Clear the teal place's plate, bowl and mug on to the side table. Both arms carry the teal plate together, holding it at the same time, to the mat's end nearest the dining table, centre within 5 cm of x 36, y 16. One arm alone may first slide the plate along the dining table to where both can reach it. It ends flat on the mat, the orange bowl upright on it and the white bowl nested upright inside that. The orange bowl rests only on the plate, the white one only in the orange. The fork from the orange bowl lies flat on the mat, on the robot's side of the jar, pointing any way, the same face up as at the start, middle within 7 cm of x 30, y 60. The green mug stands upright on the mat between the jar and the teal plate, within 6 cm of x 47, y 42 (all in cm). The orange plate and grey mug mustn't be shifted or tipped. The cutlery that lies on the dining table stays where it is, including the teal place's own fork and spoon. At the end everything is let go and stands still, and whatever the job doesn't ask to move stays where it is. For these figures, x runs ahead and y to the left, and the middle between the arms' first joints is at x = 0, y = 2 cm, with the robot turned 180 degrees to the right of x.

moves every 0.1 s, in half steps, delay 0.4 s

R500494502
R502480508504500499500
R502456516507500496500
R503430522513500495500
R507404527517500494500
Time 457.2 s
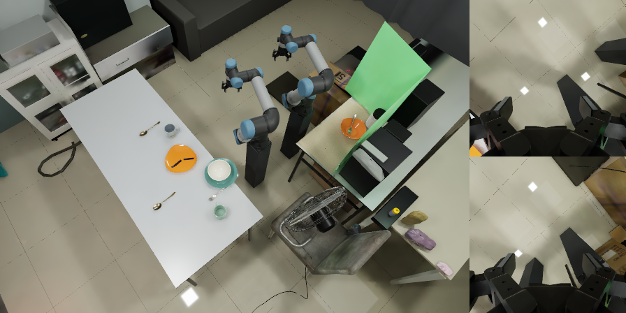C563 R594948687500600499600500496085 L497946607501600502600499500085

R509382529521500493500
R511358528523500492500
R512338526526500490500
R517322519531502491500
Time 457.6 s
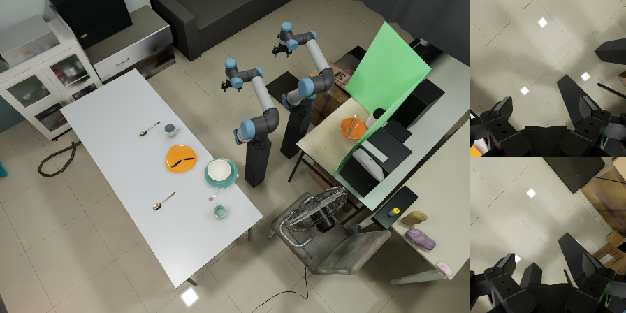C563 R594939691502600505600499496085 L497946607501600502600499500085

R523308509533502490500
R528296497535504492500
R535288483537504491500
R541282467539506493500
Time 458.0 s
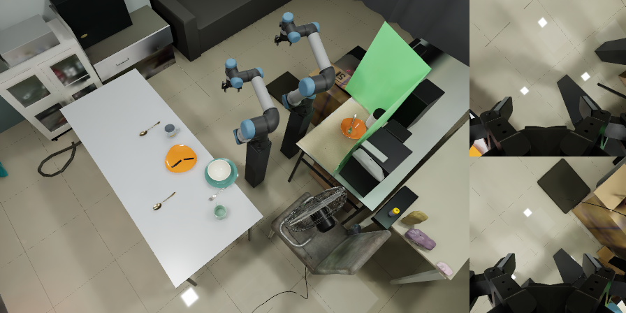C563 R596912696507597521600494495085 L497946607501600502600499500085

R550282451540508494500
R559282436540510496500
R569290421541510498500
R578300407541510498500
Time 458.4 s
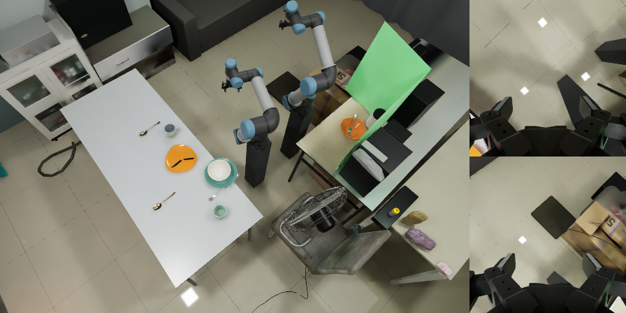C563 R602874695513589543599491490085 L497946607501600502600499500085

R586316397541512500500
R592330387540512503500
R599348381538512505500
R604366376536512506500
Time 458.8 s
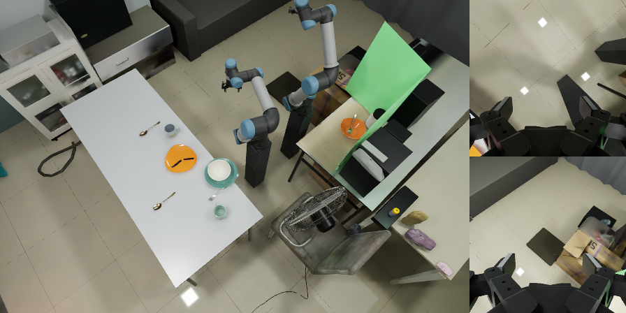C563 R613834683517575564598493482085 L497946607501600502600499500085

R608386375534512506500
R608404377532512507500
R604422384531512509500
R598440394527512510500
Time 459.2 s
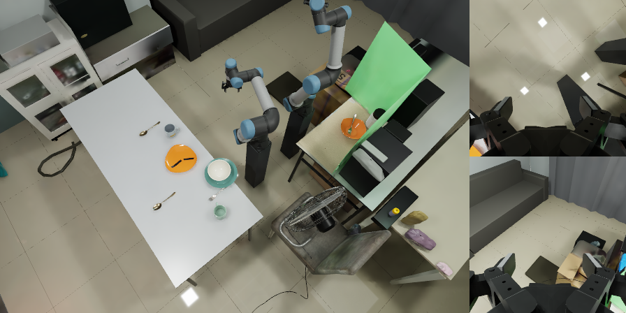C563 R630803662521556580597500474085 L497946607501600502600499500085

R592456404525510508500
R583468416520510507500
R571478429518508506500
R560484442514506507500
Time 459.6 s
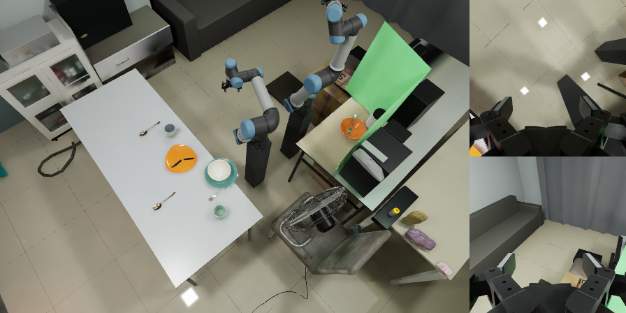C563 R650785640525540588594512468085 L497946607501600502600499500085

R542494459509504504500
R525496475505502503500
R508500492
hold
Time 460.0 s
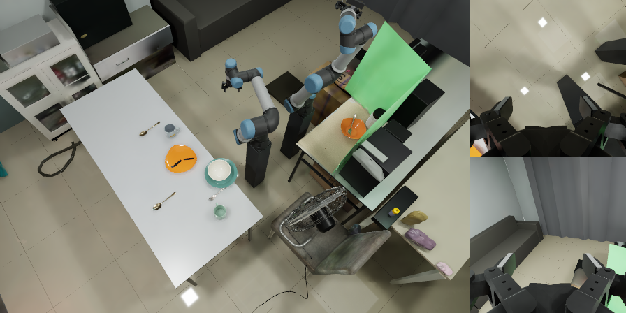C563 R665779624529529591591521464085 L497946607501600502600499500085

R499502504
R499502504
R499502504
R497502503
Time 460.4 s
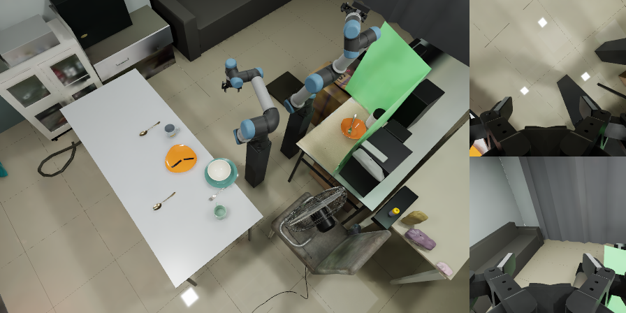C563 R669778619530526592590525464085 L497946607501600502600499500085

hold
hold
R504490499505502503500
R516462490519502512500
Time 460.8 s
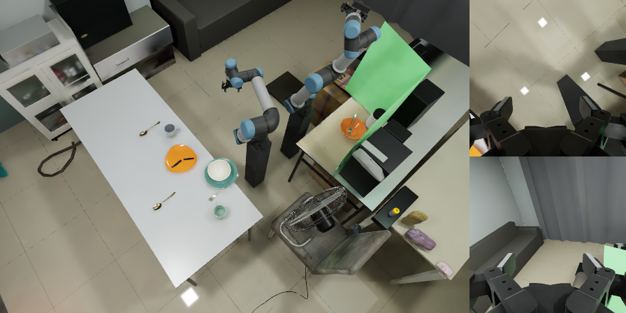C563 R669779620530526592590524464085 L497946607501600502600499500085

R533428474539504526500
R552402452557506540500
R572396433568508549500
R587406417571508555500
R595426409569508555500
R592450412560506553500
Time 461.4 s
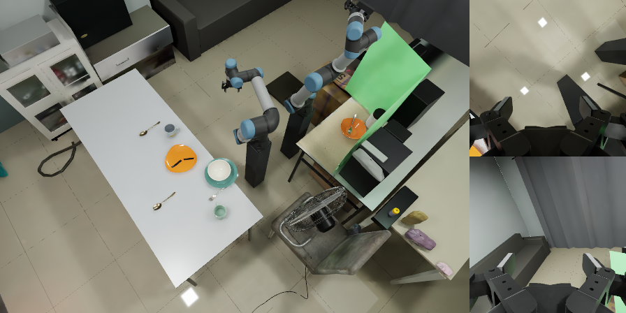C563 R673770617529515594586538467085 L497946607501600502600499500085

R579472425550504544500
R550490451532502529500
R523498476515502513500
R505500495
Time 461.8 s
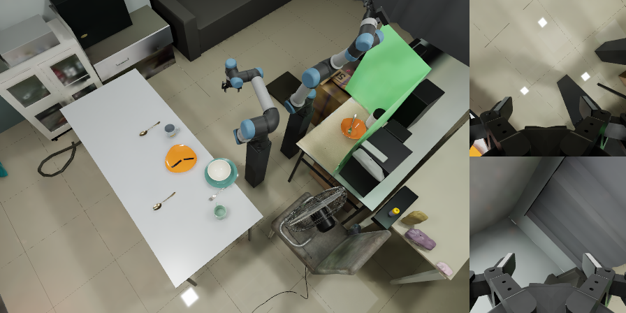C563 R688754602534484593566574488085 L497946607501600502600499500085

hold
hold
hold
hold
